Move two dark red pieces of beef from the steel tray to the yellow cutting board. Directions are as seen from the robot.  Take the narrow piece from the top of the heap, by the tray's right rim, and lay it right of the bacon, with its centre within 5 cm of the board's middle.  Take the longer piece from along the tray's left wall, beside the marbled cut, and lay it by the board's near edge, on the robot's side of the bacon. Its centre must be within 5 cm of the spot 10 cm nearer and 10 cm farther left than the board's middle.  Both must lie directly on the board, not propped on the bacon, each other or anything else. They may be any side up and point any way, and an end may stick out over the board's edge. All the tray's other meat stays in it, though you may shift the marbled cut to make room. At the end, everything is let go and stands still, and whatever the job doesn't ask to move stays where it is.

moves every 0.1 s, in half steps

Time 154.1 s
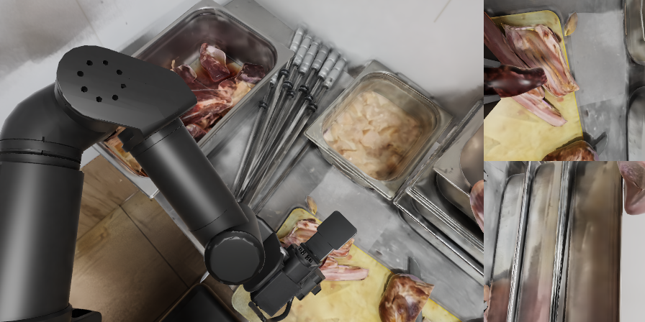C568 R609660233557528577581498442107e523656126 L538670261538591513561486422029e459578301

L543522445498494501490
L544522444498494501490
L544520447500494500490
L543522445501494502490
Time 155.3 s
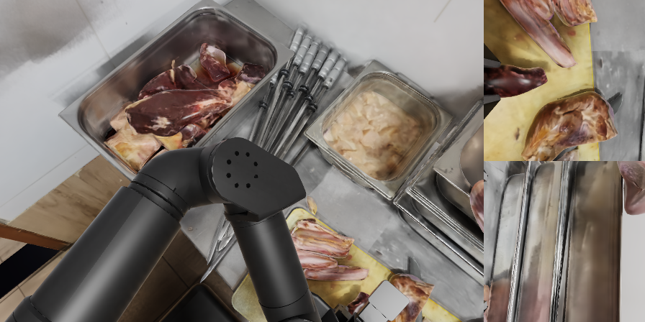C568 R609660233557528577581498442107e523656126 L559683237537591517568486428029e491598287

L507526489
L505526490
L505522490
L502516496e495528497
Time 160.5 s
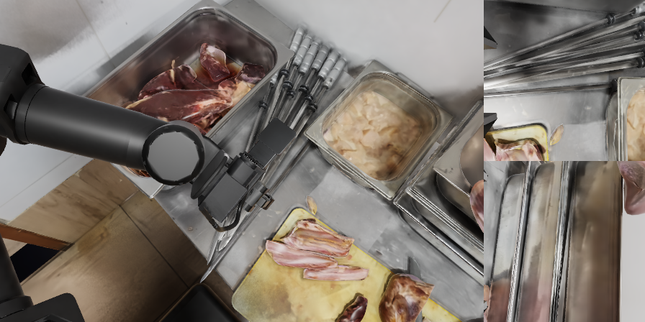C568 R609660233557528577581498442107e523656126 L507657304519594529575505434067e416580296

L461486562504496502500
L463486558
L463488558501496502505
L462488561503496503505
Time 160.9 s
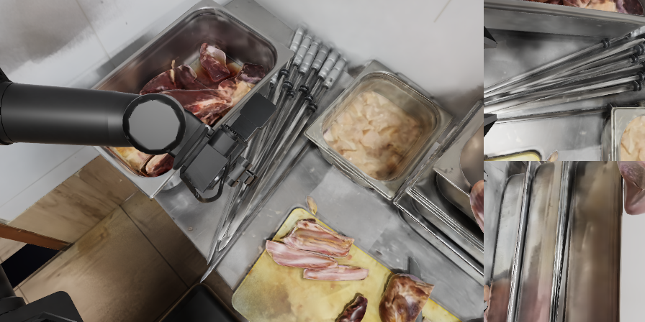C568 R609660233557528577581498442107e523656126 L498655315517594530576508435070e410582293

L464488559
L464490559
L464490562
L465490561
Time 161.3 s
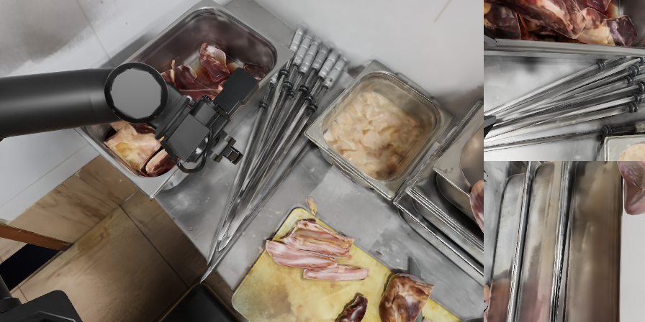C568 R609660233557528577581498442107e523656126 L491654327516594531576509435072e406583291

L465492561
L464496562
L465496561
L465496561
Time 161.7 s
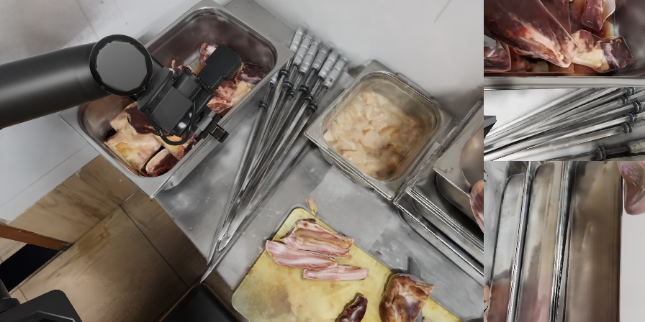C568 R609660233557528577581498442107e523656126 L483654339516594531576508435072e405583291

L464498562
L465498561
L467498560
L467498563
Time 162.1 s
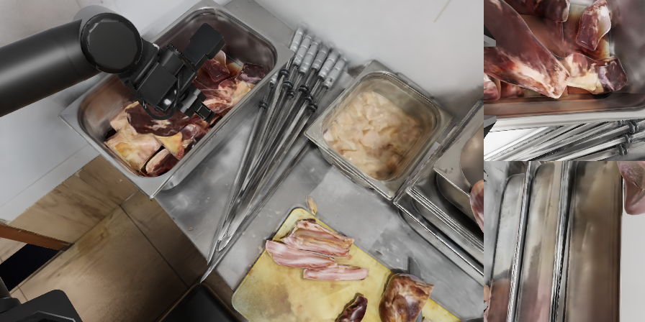C568 R609660233557528577581498442107e523656126 L476654351516594531576508435072e406582291

L467498560
L465498561
L464500562
L465500558
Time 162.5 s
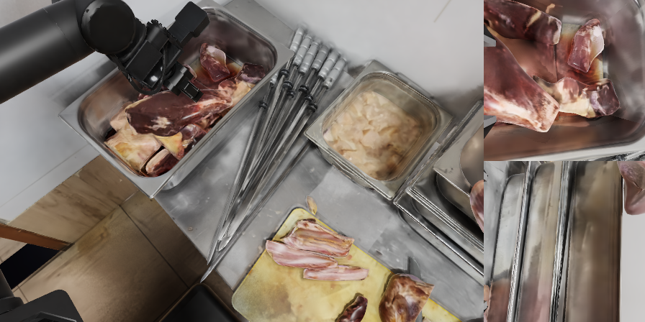C568 R609660233557528577581498442107e523656126 L469654364517593531576508436072e409580293

L464504557
L463508558
L465508558501498504500
L465512558503498510500e543478516
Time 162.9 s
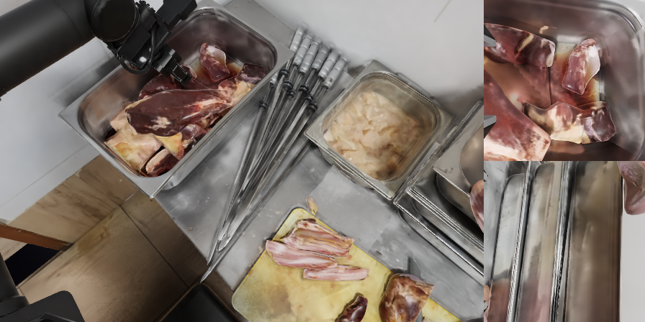C568 R609660233557528577581498442107e523656126 L462655376515594532576510436072e415578296

L467516560503500513500
L463516555504500515500
L476512534502498509500
L484514524501498510500
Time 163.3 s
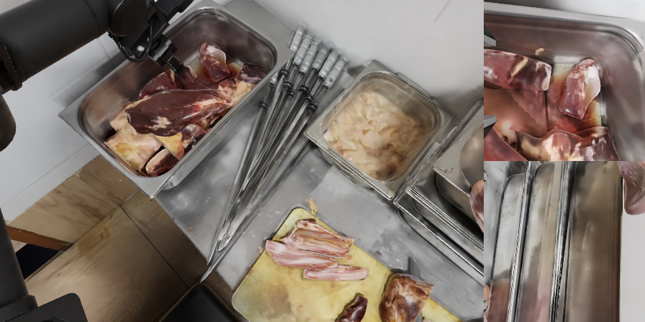C568 R609660233557528577581498442107e523656126 L457657385508594534576517437072e424576299

L485512529502500509500
L486514527502500509500
L484514521502500509500
L492510515501500507500
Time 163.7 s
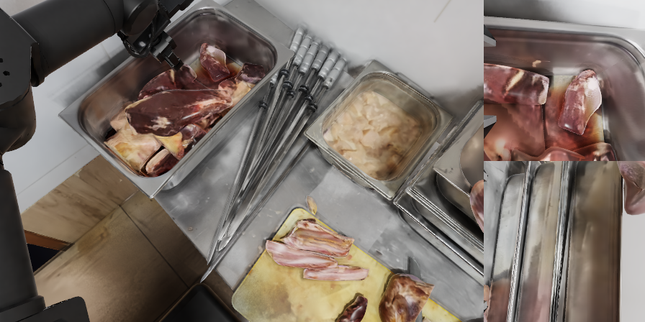C568 R609660233557528577581498442107e523656126 L454659390502594535574522437072e430577301

L492508512
L493508514501500504500
L492508512
L493508511501500504500
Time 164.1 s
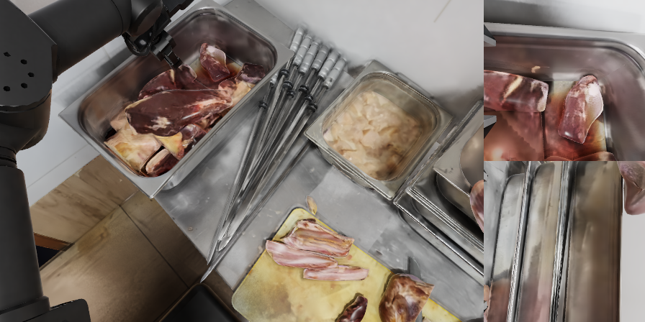C568 R609660233557528577581498442107e523656126 L453661393500593536574524437072e434578302

L493506511
L498504507
hold
hold
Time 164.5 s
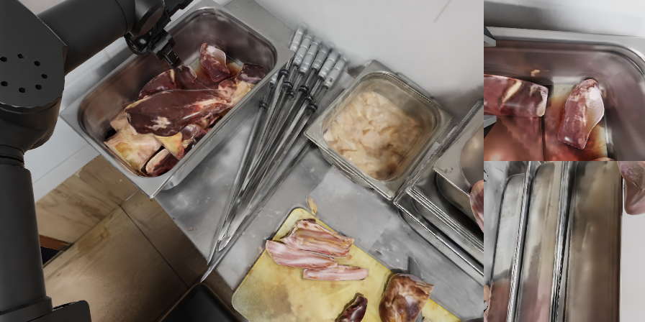C568 R609660233557528577581498442107e523656126 L452661394499593536574525438072e435579302

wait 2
L504526502500504497500
L508552506501508492500
L503570503499508490500
L497574503499506490500
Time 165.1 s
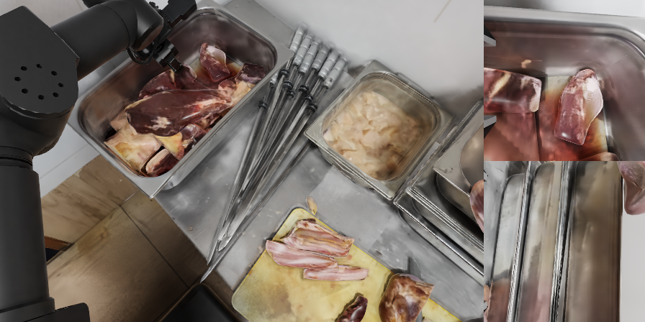C568 R609660233557528577581498442107e523656126 L454671395506593537572521434072e436584302

L497572503
L497564503
L503540500
L499532498
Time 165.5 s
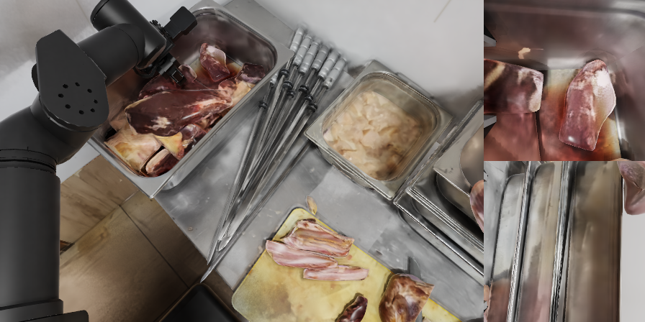C568 R609660233557528577581498442107e523656126 L454682396508593536571520433072e440592303

L500530500
L500526497
L502522499
L503520500
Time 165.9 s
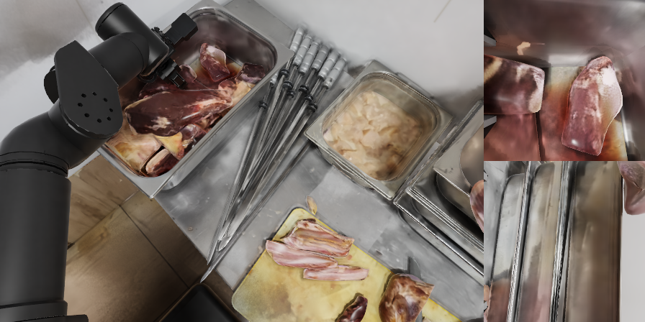C568 R609660233557528577581498442107e523656126 L454687396508593536572520433072e442596302

L502516499
L502510499498500488500
L505510496499500480500
L502510496499500477500
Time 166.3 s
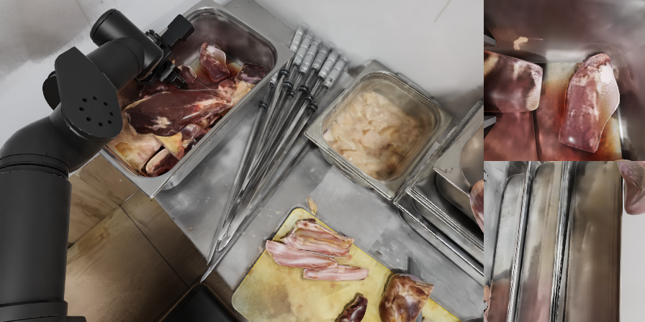C568 R609660233557528577581498442107e523656126 L454688396516592536573514433073e440598302

L503510495498500476500
L505510493499498474500
L503510495501498476500
L505512493499500477500
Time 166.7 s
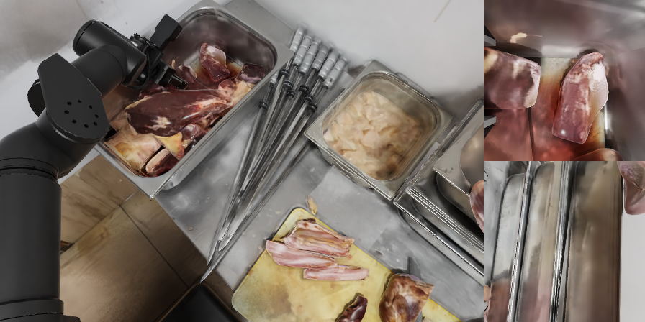C568 R609660233557528577581498442107e523656126 L456689396532587537574501433073e435600301

L505512493499498477500
L499512493500498487500
L495510494
L495508494
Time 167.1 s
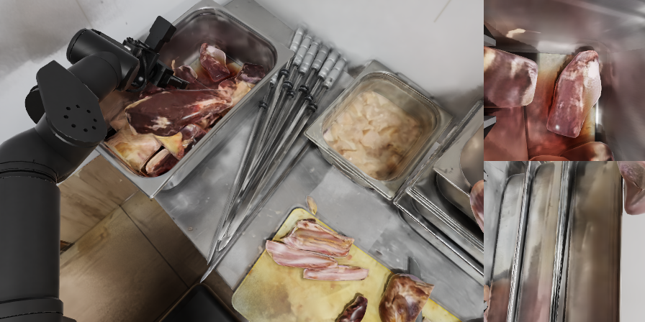C568 R609660233557528577581498442107e523656126 L457689396540584538574495433073e434603300

L495508494
L495508494
L495508494
L495506494
L495506494
L495506494
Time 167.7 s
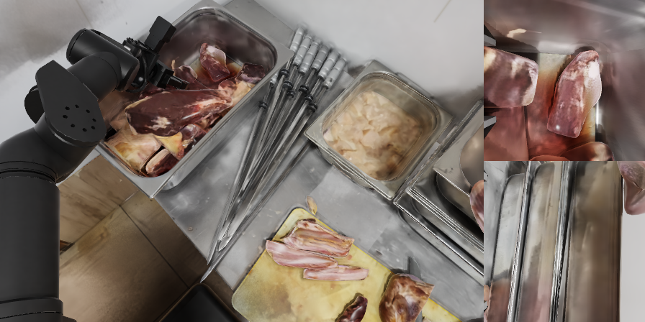C568 R609660233557528577581498442107e523656126 L456689395540584538574495433073e434603300

L496506495
L496506495
L496506495498500501460
L496506495498500501460
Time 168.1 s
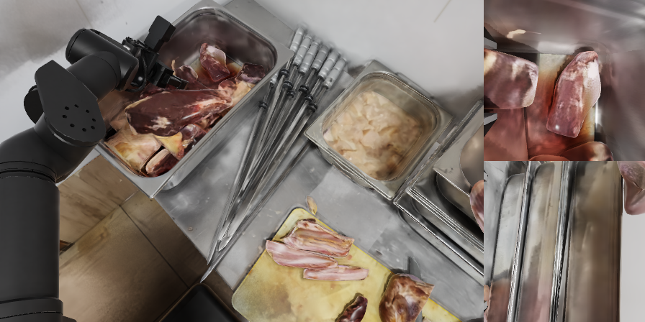C568 R609660233557528577581498442107e523656126 L456689396540583538574494434063e433602300

L495510494497500503466
L497510490497500503473
L497508490497500503475
L498506491497500503475
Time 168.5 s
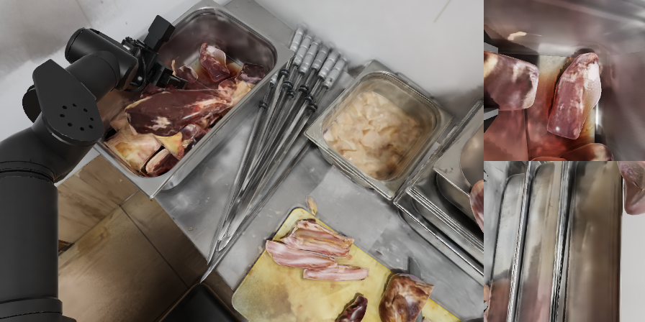C568 R609660233557528577581498442107e523656126 L456689396539584538575495434058e433602300

L499506493497500500475
L495492497501502504490
L488476502505502509490
L491452505509500511490
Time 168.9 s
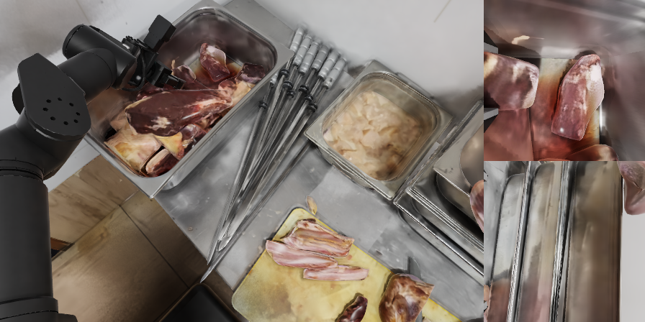C568 R609660233557528577581498442107e523656126 L454687395534585539574501433058e429597300

L495432507513500512490
L503406503511500507490
L508390501510500502490
L508378501507500499490
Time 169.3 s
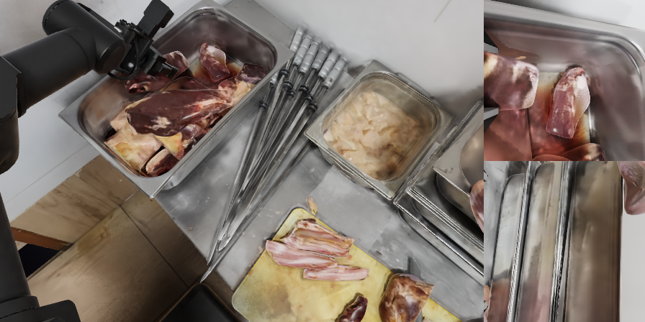C568 R609660233557528577581498442107e523656126 L452670394527585544574511434057e417587297

L510376497
L520386486501500492490
L529398475498500488490
L522438486499500490490
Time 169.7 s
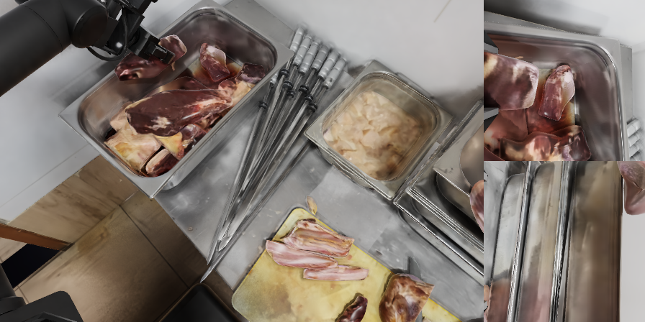C568 R609660233557528577581498442107e523656126 L454652390530585543574507433057e410582294

L513468502503500495490
L503492503
L503494503
L503494503
L503494503
L504494502
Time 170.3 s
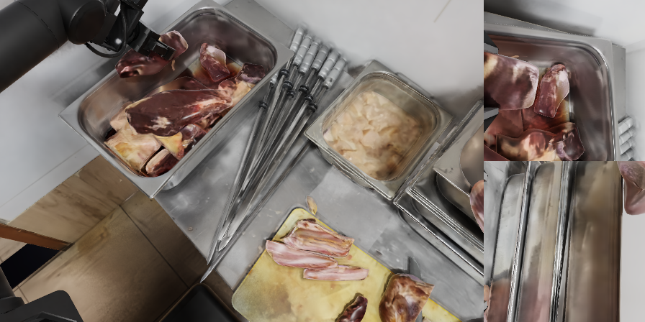C568 R609660233557528577581498442107e523656126 L455650390531585544574507434057e409581293

L504496502
hold
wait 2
L514500473499508498490
L526500447499514498490
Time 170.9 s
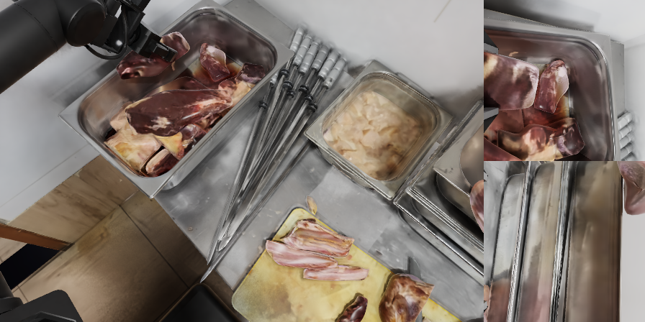C568 R609660233557528577581498442107e523656126 L456650387532585542572507431057e407582292

L531500434499516498490
L533498437500516500490
L534498435500518500490
L532498436499518498490
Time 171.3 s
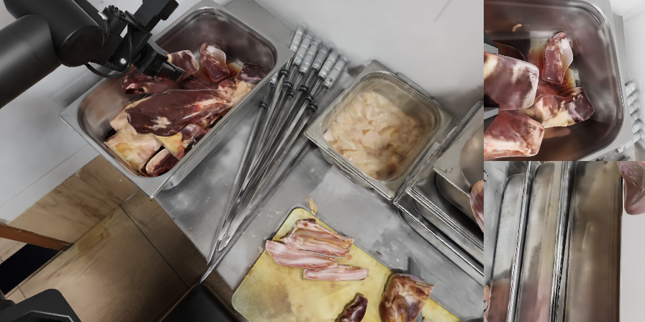C568 R609660233557528577581498442107e523656126 L463650374537585538564506423057e400587287

L534500435499516498490
L534500435500516500490
L532500436500518500490
L531500437500518500490
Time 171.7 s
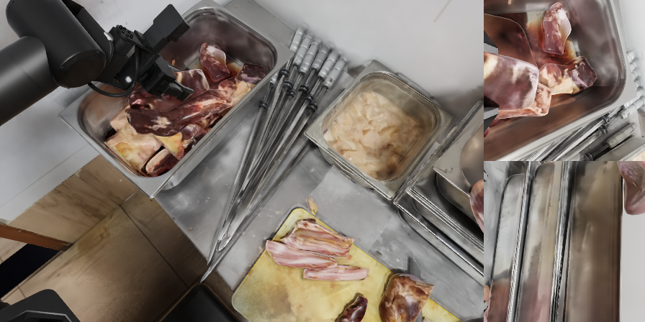C568 R609660233557528577581498442107e523656126 L469650361541585533554506416057e396591283

L531500434499516498490
L531500434499516498490
L529502436500516500490
L531502434500518500490
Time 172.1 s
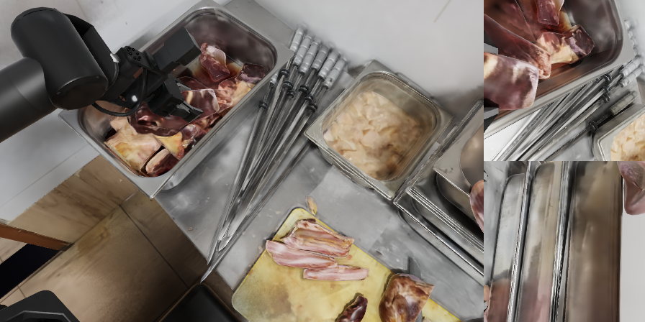C568 R609660233557528577581498442107e523656126 L476650347546585527544505410057e393594280

L529502436500518500490
L528502434500516500490
L530504433498516501490
L528504434497516500490
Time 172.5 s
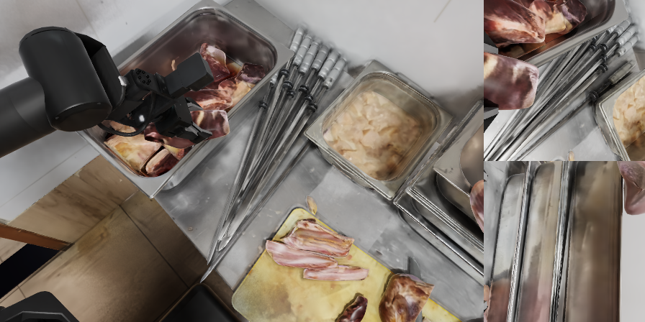C568 R609660233557528577581498442107e523656126 L482650334549585521533505406057e391596278

L529504436500518500490
L528504431498518501490
L530504433498516501490
L527504435500516500490e502512499
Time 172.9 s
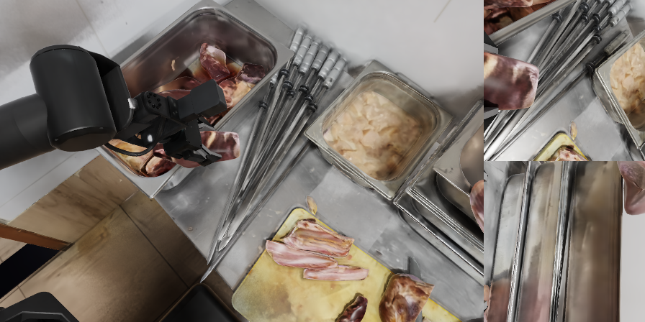C568 R609660233557528577581498442107e523656126 L488650321551585515522505402057e391596278

L530506433500518500490e503510500
L531504434497518500490
L531506434498518501490
L531510434500520500490
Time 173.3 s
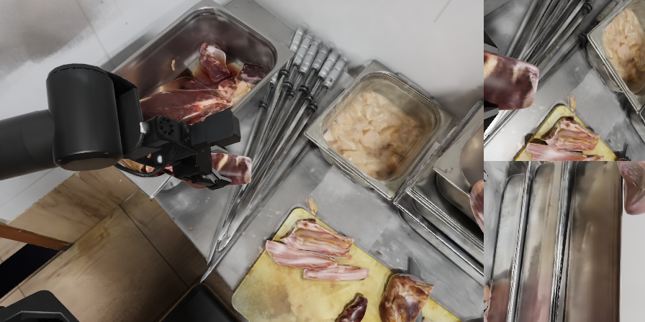C568 R609660233557528577581498442107e523656126 L494651308553584508509504401057e392597279

L531512434500520500490
L531516434498516501490
L532518433497516503490
L529520436497514503490
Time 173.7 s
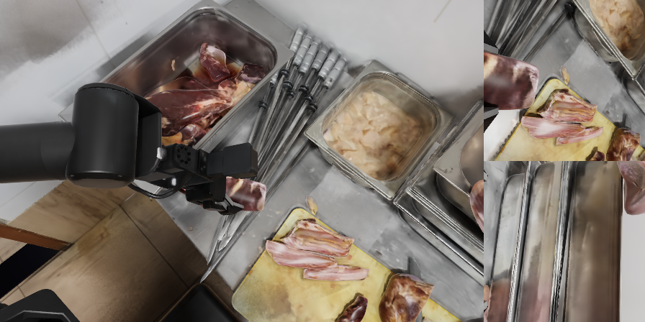C568 R609660233557528577581498442107e523656126 L501653295554584502498503400057e395593282

L529524439497512503490
L529528436496510501490
L528530437497510503490
L526534438495512504490
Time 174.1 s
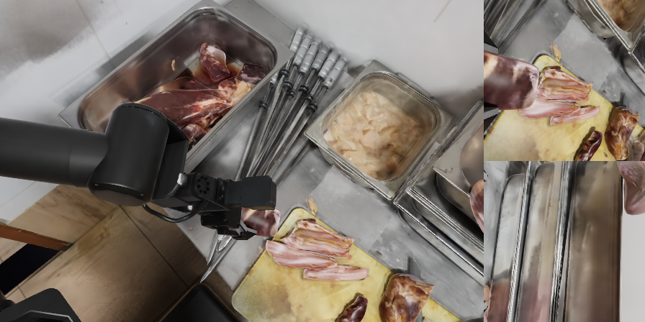C568 R609660233557528577581498442107e523656126 L508658284554584497491502400057e402587288

L529536439497512503490
L526536441497510503490
L525538440495510504490
L528540440495510504490
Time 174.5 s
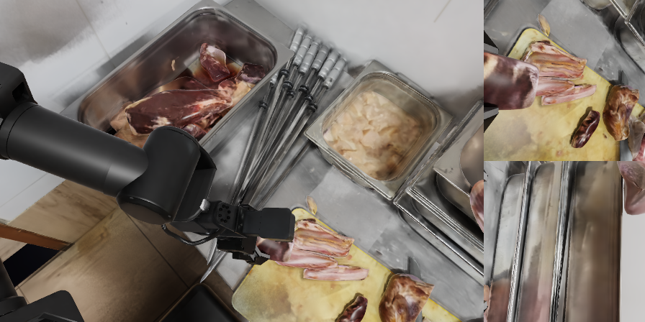C568 R609660233557528577581498442107e523656126 L515664272553584492485500401057e414581295

L526538444495510504490
L526538444495512504490
L530538443497512503490e586488524
L529536444497510503490
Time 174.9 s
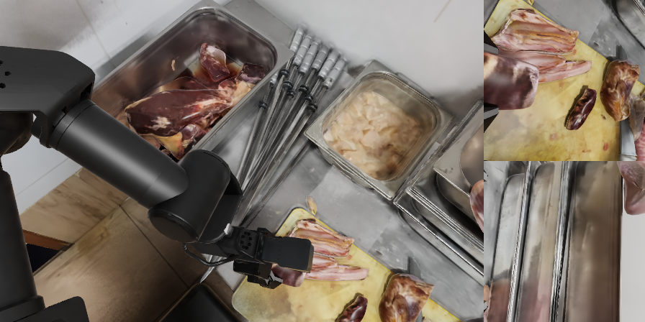C568 R609660233557528577581498442107e523656126 L522670261552584486477498403057e430578301

L526538444497510503490
L529538444496510501490
L527534445496510501490
L524534454497510503490
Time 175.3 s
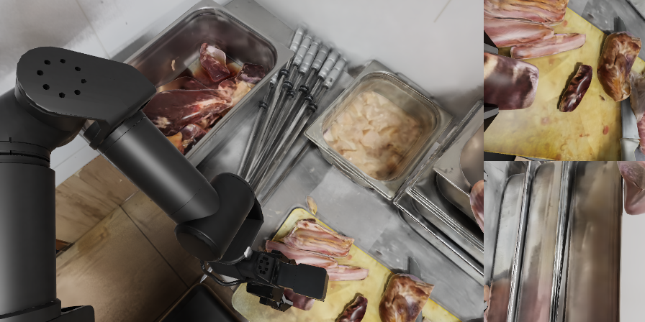C568 R609660233557528577581498442107e523656126 L528677251550584481471496405057e445580303

L522536458497510503490
L520538465
L517538470
L510526481
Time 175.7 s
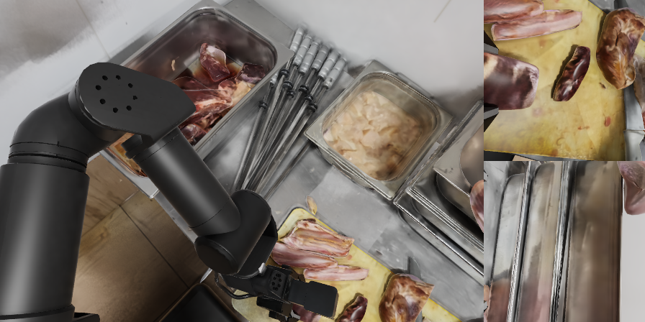C568 R609660233557528577581498442107e523656126 L532684244549585478468494406057e456585303

L505524485
L508524488
L505526488
L505520490
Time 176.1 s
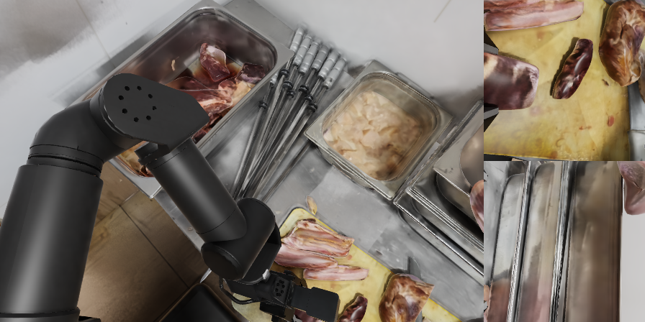C568 R609660233557528577581498442107e523656126 L534688242549585478468494406056e459588302

L502514493
L499512496
L499514498
L499518498
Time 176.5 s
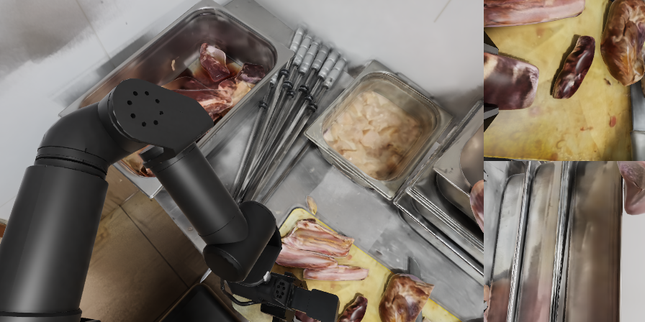C568 R609660233557528577581498442107e523656126 L534690241549584478468494406056e461590302

L497512500
L496510498
L497512500
L496510498
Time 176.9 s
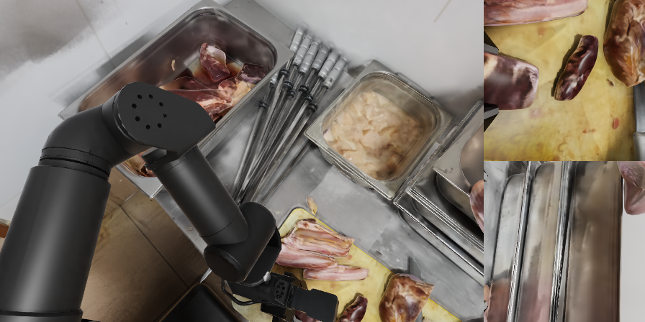C568 R609660233557528577581498442107e523656126 L534692242549584478468495406056e461591301

L496506498
L497502497
L497502497
L496502498
L496502498
L497502497
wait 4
L500500500500500500519
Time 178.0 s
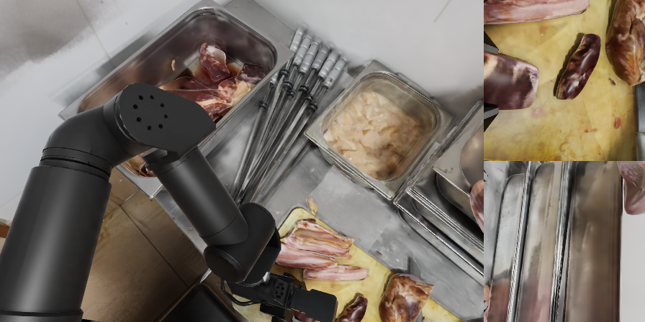C568 R609660233557528577581498442107e523656126 L534693241549585478468494406057e461592301

L500500500500500500519
L500500500500500500516
L500502500500500500505
hold
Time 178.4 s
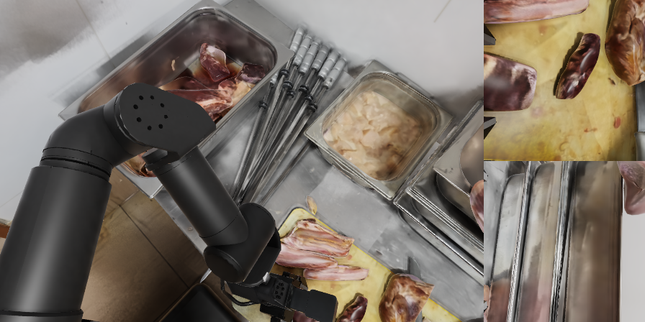C568 R609660233557528577581498442107e523656126 L534693241549584478467494406074e461591302

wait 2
L495482504
L491464502
L485434504
L481414506
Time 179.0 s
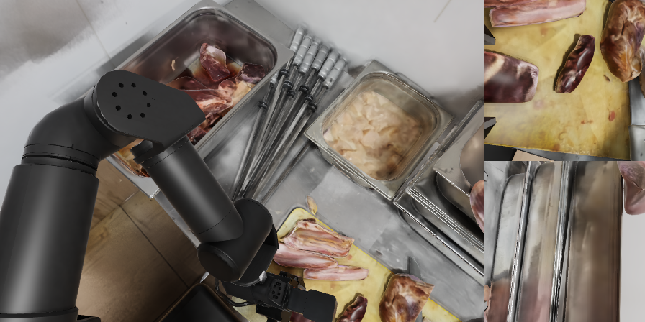C568 R609660233557528577581498442107e523656126 L531684241548585478467493406075e456586302

L479402515
L475400524
L476406528
L481416530
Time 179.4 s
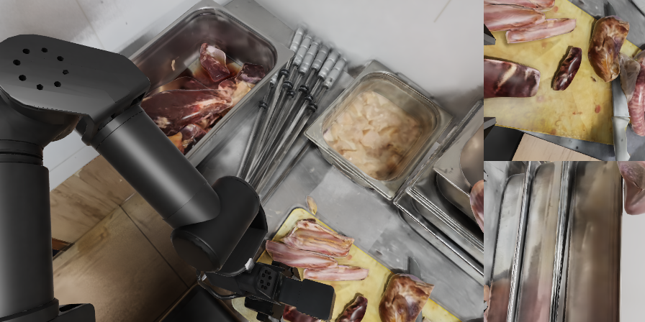C568 R609660233557528577581498442107e523656126 L525666245548585477467493406075e444575302

L490450519
L501480507
L500498500
hold
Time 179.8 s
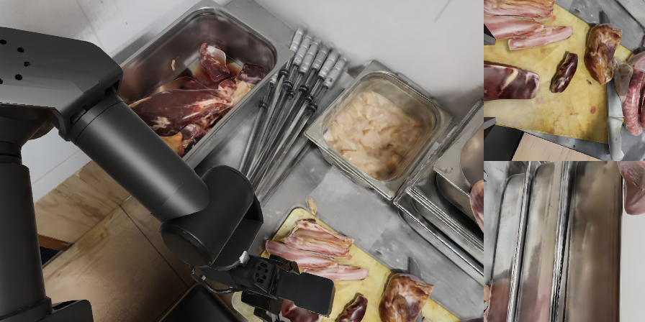C568 R609660233557528577581498442107e523656126 L525662247549585478468494406075e439572301

hold
hold
hold
hold
